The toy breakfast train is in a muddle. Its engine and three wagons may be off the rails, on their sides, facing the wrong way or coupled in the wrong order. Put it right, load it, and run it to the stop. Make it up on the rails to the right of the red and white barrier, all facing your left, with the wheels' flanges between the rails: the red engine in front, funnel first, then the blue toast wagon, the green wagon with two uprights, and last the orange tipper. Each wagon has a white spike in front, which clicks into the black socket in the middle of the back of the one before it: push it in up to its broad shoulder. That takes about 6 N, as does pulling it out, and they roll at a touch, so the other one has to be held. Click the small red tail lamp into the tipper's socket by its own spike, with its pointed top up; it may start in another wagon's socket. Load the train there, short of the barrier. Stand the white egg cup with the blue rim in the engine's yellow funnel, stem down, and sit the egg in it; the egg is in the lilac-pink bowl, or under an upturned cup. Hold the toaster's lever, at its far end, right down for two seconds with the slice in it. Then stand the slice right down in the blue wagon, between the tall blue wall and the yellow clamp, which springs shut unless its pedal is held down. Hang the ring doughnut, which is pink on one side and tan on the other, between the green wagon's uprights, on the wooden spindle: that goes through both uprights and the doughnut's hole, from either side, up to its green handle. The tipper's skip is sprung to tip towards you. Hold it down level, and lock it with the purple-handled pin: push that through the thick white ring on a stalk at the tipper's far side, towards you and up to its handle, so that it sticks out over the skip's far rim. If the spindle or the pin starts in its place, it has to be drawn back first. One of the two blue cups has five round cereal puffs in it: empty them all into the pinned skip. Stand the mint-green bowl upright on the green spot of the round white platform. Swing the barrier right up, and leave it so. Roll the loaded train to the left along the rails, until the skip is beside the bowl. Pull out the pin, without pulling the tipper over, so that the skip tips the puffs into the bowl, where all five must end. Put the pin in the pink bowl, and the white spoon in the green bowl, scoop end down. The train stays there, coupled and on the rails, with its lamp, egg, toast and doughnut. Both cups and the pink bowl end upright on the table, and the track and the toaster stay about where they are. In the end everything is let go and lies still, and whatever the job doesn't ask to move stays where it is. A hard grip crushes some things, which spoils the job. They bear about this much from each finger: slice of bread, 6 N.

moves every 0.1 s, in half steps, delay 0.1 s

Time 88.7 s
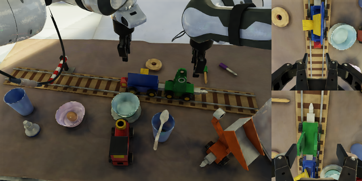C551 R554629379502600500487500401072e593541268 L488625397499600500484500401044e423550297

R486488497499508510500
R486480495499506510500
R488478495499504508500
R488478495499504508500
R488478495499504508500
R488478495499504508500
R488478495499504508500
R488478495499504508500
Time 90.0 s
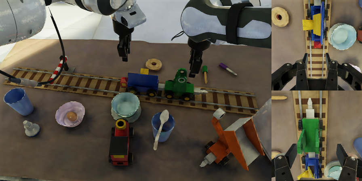C551 R552629380499600500482500402072e593542269 L488625397499600500484500401044e423550297

R501492494
R501492494
R501492494
R503494494
R503496494
R503498492
R501502492
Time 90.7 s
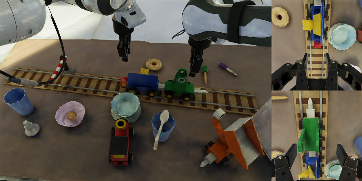C551 R552628380498600500481500402072e593542269 L488625397499600500484500401044e423550297

R501502492
R501502492
R501502492
R492512503498498498506 L519512492
R483522515498498498506 L541522486
R476536526498498498506 L564534478
R471548537 L582542477
R466556547 L589544480
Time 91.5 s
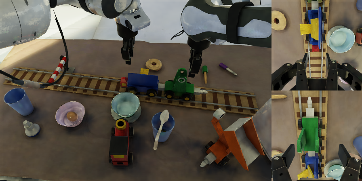C551 R551629380498600500482499402078e593542270 L493628394499600498483498401044e424551298

R470562545 L577554487
R475562538 L562556495506496497500
R482556530 L544552500506496497500
R486548523 L524548504
R488540519 L512542503
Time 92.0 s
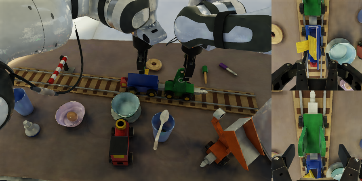C551 R548638384498600498482498402078e591545276 L505638391499600498483498401044e429554300

R489536515 L504536502
R489532513 L502528500
R491532511 L502522500
R491532511 L502520500
R491534511 L502522500
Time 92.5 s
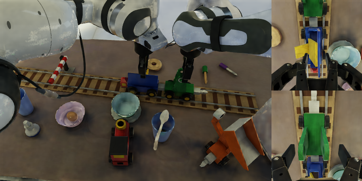C551 R548642385497600498482498402078e590546277 L506644391499600498483498401044e430556301

R491534511 L502524500
R491534511 L502526500
R491530509 L502520500
R491526509 L500514500
R493520509 L500508500
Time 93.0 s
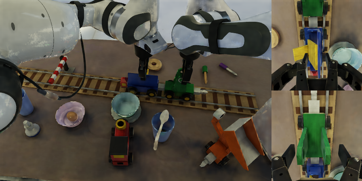C551 R547644385497600498482498402078e590546278 L506647391499600498483498401044e430556302

R493518511 L500504500
R493518511
R493518511
R493518511
R493518511
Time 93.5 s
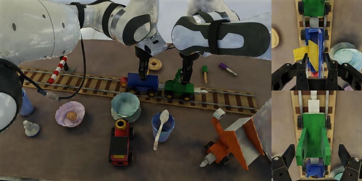C551 R547645385497600498482498402078e590547278 L506648392500600499484499401044e430556302

R495516508 L498498496
R499512506 L498494496
R503506506 L496492496
R505500506 L496492496
R506498505 L496494498
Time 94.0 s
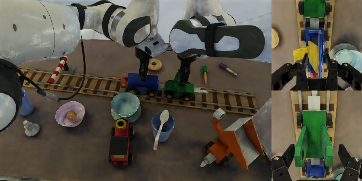C551 R546647386497600499482498402078e590547279 L506648392500600500484500401044e430556302

R506498505 L496494498
R506498505 L496496498
R506498505 L496496498
R506498505 L496496498
R506498505 L496496498
R504498504 L496494498
R502498504 L496496498
L496496498
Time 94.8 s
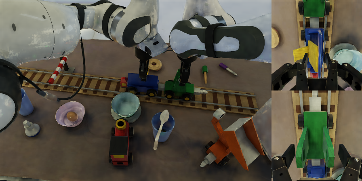C551 R546647386498600499482499402078e589547279 L506648392500600500484500401044e430556301

L496498498
hold
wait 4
R500500500500502500460 L498498500500500500460
R500500500500502500460 L500498500500500500460
R500500500500500500460 L502500500500500500460
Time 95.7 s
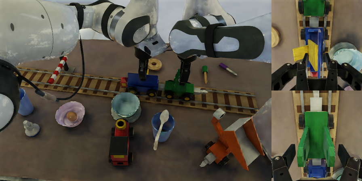C551 R546647386499600500482500402068e589547279 L506648391500600500485500401036e430555301

R500500500500500500460 L502500500498502500473
R500500498500500500460 L502502498498500500484
R500500498500500500460 L502502498498500500484
R500500498500500500460 L502502498498500500484
hold
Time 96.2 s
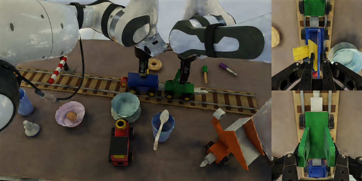C551 R546647386499600500481500402053e589547279 L506647392500600501484501401016e430555301

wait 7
L490502499
L478502502
L468502503
L458502506
L448502506
R506500497 L442502507
R508502497 L448502504
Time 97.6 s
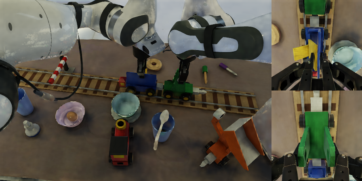C551 R545647387498600501481500402053e589547279 L503647392499600501485501401016e429555300

R510502497 L450504504
R508502497 L458504502
R506502497 L466504501
R504500498 L476504498497504494490
R504500498 L478504498497504494490
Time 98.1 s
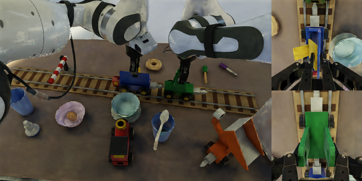C551 R546647387499600500481500402053e589547279 L496647394498600501486500401016e427553300

R504500498 L480504498499504494490
R504500498 L478504498499504494490
R504500498 L478504498499504494490
R504500498 L482504498499504494490
L488504497497502494490
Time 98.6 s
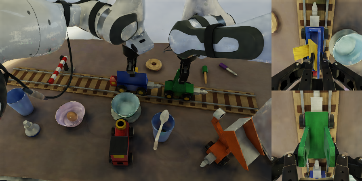C551 R546647387499600500481500402053e589547279 L493647394497600501485500401016e426552299

L492504497497502494490
L496504496497502494490
L495504494497502494490
L496504496497502494490
L496504496497502494490
L496504496497502494490
L496504496497502494490
L496504496497502494490
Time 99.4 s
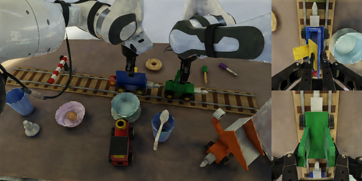C551 R547647386499600500481500402053e589547279 L493647394497600501485500401016e426552299

L495504494497502494490
L497504494499502494490
L501504494
L505504494
L507504493
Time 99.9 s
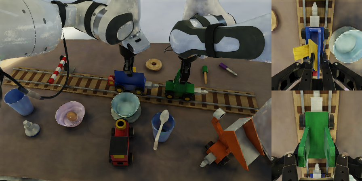C551 R547647386499600500482500402053e589547279 L491647394499600501485500401016e425552298

L510504495
L510504495
L508504495
L508504495
L508504495
L508504495
L508504495
L508504495
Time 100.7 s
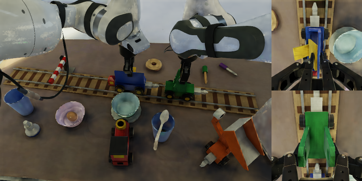C551 R547647386499600500482500402053e589547279 L491647394499600501485501401016e425551298

L504506496
L502506496
L498506498
L498504498
L496504498
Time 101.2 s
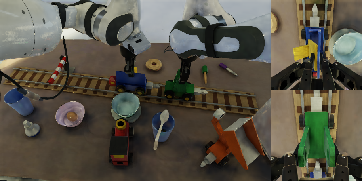C551 R547647386499600500482500402053e589547279 L493647394501600501484501401016e424551298

L496504498
R498478498 L496480498
R498456498 L496458498
R500414500 L496414498
R500372500 L496370498
R500350504500492502490 L492362501498488502490
R501346510502484502490 L491364509502478502490
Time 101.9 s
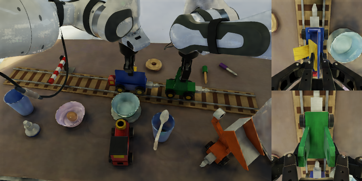C551 R547640385499600499482499402053e590546277 L492642392501600498485498401016e424551297

R501368512502478502490 L489388515504472502490
R501400514500468502490 L486420519504462502490
R501424516500458502490 L482442520504452502490
R500448518500450502490 L478454522504446504490
R500462518502448502490 L476454522504444504490
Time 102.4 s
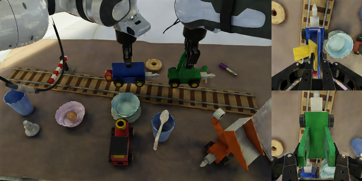C551 R547622384499600499500499400053e591544274 L490632392501600498504497400016e422549295

R499470516502448502490 L474454520504442504490
R499472516502446502490 L475454518504442504490
R499472516502446500490 L475454516504442504490
R501472516502446500490 L475454514504442504490
R501472516502446500490 L473452514504440504490
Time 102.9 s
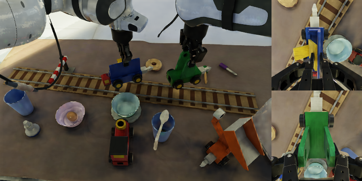C551 R547621384498600499534499406053e592544274 L487632395501600497538497407016e422549296

R504472518504446500490 L473452512504440504490
R506472518504446500490 L473452512505442506490
R506472518504446500490 L473450510505442506490
R506474518504446500490 L475450508505442506490
R504474518504446500490 L475450508505442506490
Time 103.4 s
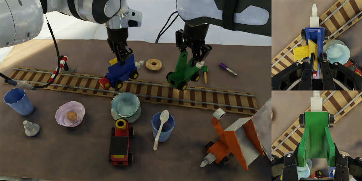C551 R547621384498600498564500423053e592544274 L483633396502600496568496427016e421549296

R503474516504446498490 L474450506505442506490
R503474516504446498490 L474450506505442506490
R503474516504446500490 L474450506505442506490
R505474516504446500490 L474450506505442506490
R508474517504446500490 L474450506505442506490
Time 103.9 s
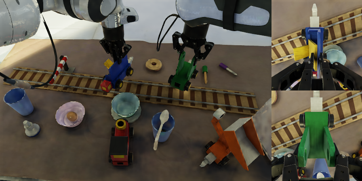C551 R547621384499600498586500449053e592544274 L479632398501600496589497455016e421549296

R507474515504446500490 L474450506505442506490
R505474516504446500490 L474450506505442506490
R505476516504446500490 L474450506505442506490
R505476516504446500490 L474452506505442506490
R505476516504446500490 L474452504505442506490
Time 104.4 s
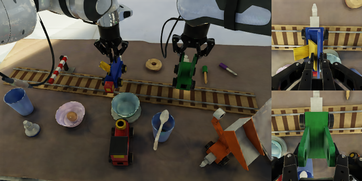C551 R548621384499600498598501482053e593544274 L475632399501600496599498489016e420548295

R505476516504446500490 L476452504505442506490
R505476516504446500490 L476450504505442506490
R505476516506446499490 L476450506505442506490
R505476516506446499490 L476450506505442506490
R505476516506446499490 L476450506505442506490
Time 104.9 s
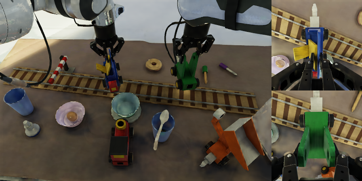C551 R548621384499600498599502517053e593544274 L471632400501600496597500525016e420548295

R505476516506446499490 L476450504503442506490
R505476516506446499490 L476452504503442506490
R506474518506446499490 L476452504503442506490
R506474518506446501490 L476450506505442506490
R506474518506446501490 L476450504505442506490
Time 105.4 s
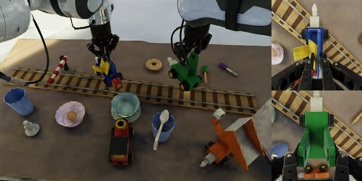C551 R548621384500600497587502550053e594544274 L467632401501600495582502557016e419548295

R506474518506446501490 L476450504505444506490
R506476518506446501490 L478450504505444506490
R504476518506446501490 L478452504503442506490
R504476518506446501490 L478452504503442506490
R504476518506446501490 L478452504503442506490
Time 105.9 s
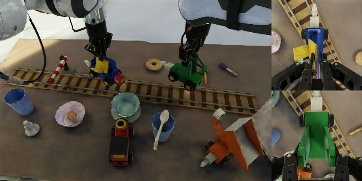C551 R548621384499600497564503576053e594544274 L463632402501600495557503582016e419548295

R506476518506446499490 L478452506505442506490
R506484518506446499490 L478454506505444506490
R508492517506448501490 L480458504505446506490
R508520517506450501490 L486486503505460506490
R510542519506454501490 L492510503505472506490
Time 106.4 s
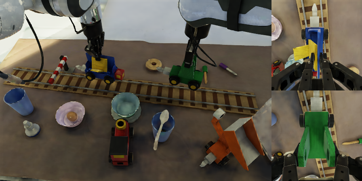C551 R548622384500600497535503594053e594544274 L459633403501600495526505596016e418548295

R510534517506468501490 L498506504504484504490
R508534519506480499490 L501502508506490503490
R504528522506490499490 L503492514508494503490
R500526524506492501490 L504486518508494503490
R500514524504494502490 L506478518508494503490
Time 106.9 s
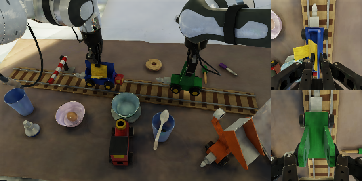C551 R550632383500600498519502598053e595544274 L457641401501600493519506598016e418548295

R500512526504496502490 L506480520508494503490
R501508530 L506480520508496503490
R499506530 L506482522508496503490
R499502530 L508480521506496503490
R501502530 L508474521506496503490
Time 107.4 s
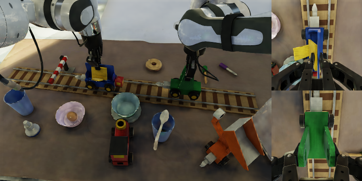C551 R550638382500600497518503598053e595544275 L457644401501600494519506598016e418548295

R501502530 L508470523506496503490
R501502532 L508466523508496503490
R499502532 L508464523508496503490
R499498532 L508464523508496503490
R499492532 L508464523508496503490
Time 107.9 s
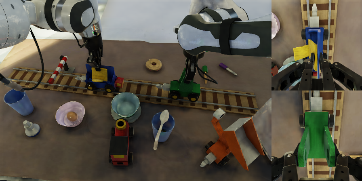C551 R550641382500600497518503598053e595544276 L457645401501600493518506598016e418548295

R499488530 L506464524508496503490
R499484530 L506464522508496503490
R501484530 L506464522508496503490
R501484530 L506462522506496503490
R501484530 L506462522506496503490
R501484530 L506462522506496503490
R501484530 L506462522506496503490
R498484528 L506462522506496503490
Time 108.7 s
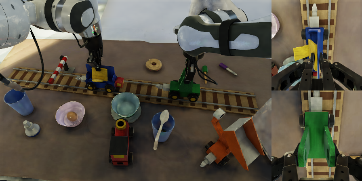C551 R550641383500600498518502598053e595545276 L457645401501600494518506598016e418548295

R498488522 L506462522506496503490
R497494516 L506464520506498503490
R497498510 L505472514
R497500508 L501484506
R497500508 L496492500
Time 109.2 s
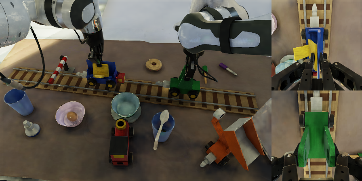C551 R550640385500600500517500598053e595545276 L459641404501600497517502599016e419548295

R497498508 L492496499
R497498508 L492496499
R499498506 L494496501
R498498504 L496496500
R498498504 L496496500
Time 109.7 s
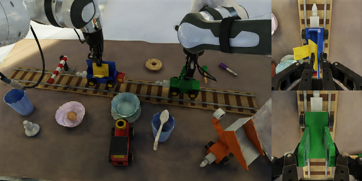C551 R550640385499600500517500598053e595545277 L459641404501600497517503599016e419548295

L496496500
L494502501
L494508501
L494516501
L492522501
L492520501
L492522501
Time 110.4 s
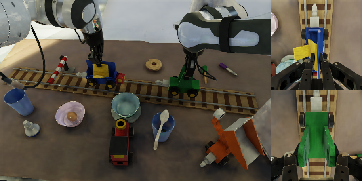C551 R550640386499600500517500599053e595545277 L458642403501600496517504599016e419548295

L494522501
R500500496 L494520501
L494516503
L494512503
L496510504
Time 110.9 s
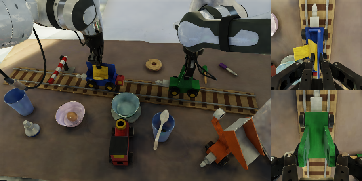C551 R550640386499600500517500599053e595545278 L458644403500600495517505598016e420549296

L496508504
L496508504
L496508504
L496508504
L496508504
L496508502
L496506500
L496502498
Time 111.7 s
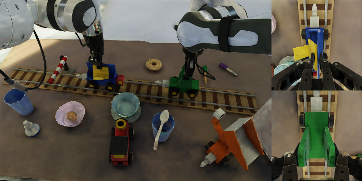C551 R549640386499600499517501599053e595545278 L458645403500600496517504599016e420549296

L496498498
L498496498
L498500500
L498504500
L498508498
L498512498
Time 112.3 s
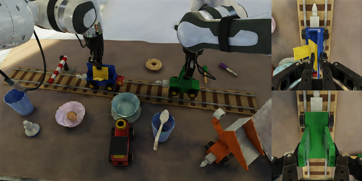C551 R550640386499600499517501599053e595545278 L458646404500600497517503599016e420549296

L500512498
L500512500
L500508500
L500506502
L500506502
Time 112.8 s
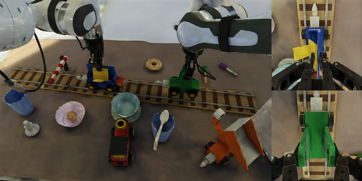C551 R550640386500600499517501599053e595545278 L457647403500600497517503599015e420549296

L500504502
L500504502
L500506502
L500506502
L500504502
L500504502
L500504502
L500506502
L500506502
L500504502
L500504502
L500504502
L500504502
L500504502
L500504502
L500504502
L500504502
L500504502
L500504502
L500504502
L500504502
L500504502
R502506500 L500504502
R502512500 L500504502
R502518500 L500504502
R500522500 L500504502
R500522502 L500504502
R498524504 L500504502
R497526508 L500504502
R497524508 L500504502
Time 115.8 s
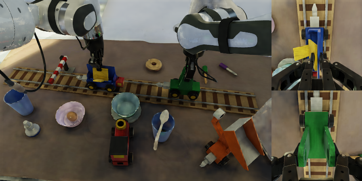C551 R550642385500600498517502599053e595545278 L458647403500600497517503598015e420549296

R497520510 L500504500
R497516510 L500504500
R497514510 L500504500
R497512510 L500504500
R495512510 L500504500
R497512510 L500504500
R497512510 L500504500
R497512510 L500504500
R495516514 L500504500
R493520517 L500504500
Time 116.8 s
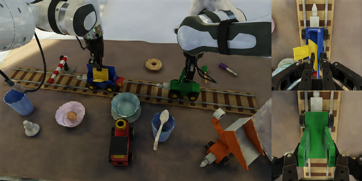C551 R550643385500600498517502599053e595546278 L458647403500600497517503598015e420549296

R492522519 L500504500
R492522519 L500504500
R491518517 L500504500
R493512517 L500504500
R493506515 L500504500
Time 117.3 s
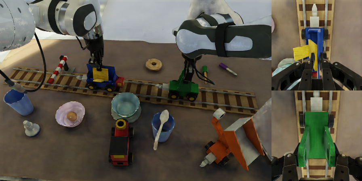C551 R550646386500600499517501599053e595547280 L458647403500600497517503598015e420549296

R493502515 L500504500
R493502515 L500504500
R495502514 L500504500
R495502512 L500504500
R495504512 L500504500
R495506512 L500504500
R495510512 L500504500
R495514514 L500504500
R495518514 L500504500
R495516512 L500504500
R495512512 L500504500
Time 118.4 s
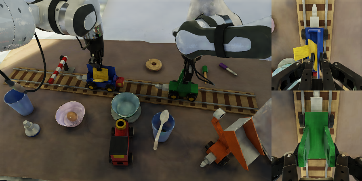C551 R550647386500600499517501599053e595547280 L458647403500600497517503598015e420549296

R495512512 L500504500
R495512512 L500504500
R495512512 L500504500
R495512512 L500504500
R495512510 L500504500
R497512510 L500504500
R499512510 L500504500
R501512510 L500504500
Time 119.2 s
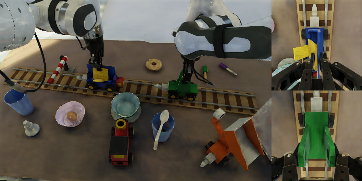C551 R549647387500600499517501598053e594547280 L458647403500600497517503598015e420549296

R501512510 L500504500
R483512514 L500504500
R467512517 L500504500
R451512518 L500504500
R444510521 L500504500
R442510521 L500504500
